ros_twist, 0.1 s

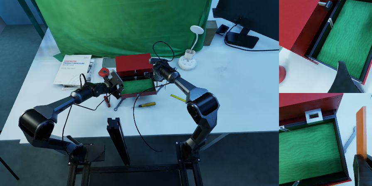R 373 -142 168, 41 -4 -91, -8 -100 1, 4. L 317 76 176, 56 -47 -69, -79 -55 -26, 41. Camera -199 -25 914, 54 -1 -84, -2 -100 0

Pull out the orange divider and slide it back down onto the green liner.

right_twist: {linear: {x: -0.059, y: 0.160, z: -0.022}, angular: {x: -0.04, y: -0.01, z: 0.48}}
right_gripper: {position: 0.000}
left_twist: {linear: {x: 0.004, y: 0.116, z: -0.015}, angular: {x: -0.25, y: 0.60, z: 0.84}}
left_gripper: {position: 0.042}
